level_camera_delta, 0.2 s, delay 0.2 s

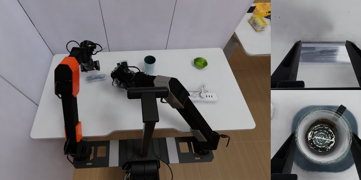R -71 763 555, -18 64 75, 97 1 23, 74. L -276 784 616, -6 94 34, 98 0 18, 69. Camera 833, -1 86 51, 100 1 0

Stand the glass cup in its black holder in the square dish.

R502517501499501499484 L500500500500500500499
